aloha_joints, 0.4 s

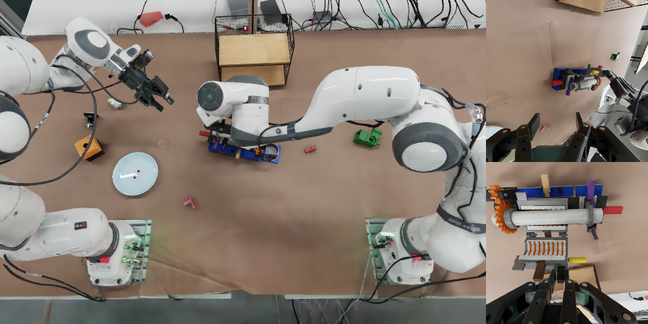R joints 35 43 36 -79 -57 110 -78, 459 74 198, 44 -11 -89, 25 97 0, 15. L joints 10 12 -15 -120 -40 104 23, 456 323 223, -38 -61 -69, 1 -75 66, 60. Camera -57 34 1055, 33 2 -94, -1 -100 -2
[0.171, 0.218, -0.261, -2.091, -0.693, 1.818, 0.405, 0.72, 0.615, 0.756, 0.620, -1.385, -1.001, 1.927, -1.354, 0.18]

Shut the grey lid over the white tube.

[0.171, 0.218, -0.261, -2.091, -0.693, 1.818, 0.405, 0.72, 0.671, 0.718, 0.610, -1.444, -1.057, 1.901, -1.256, 0.00]
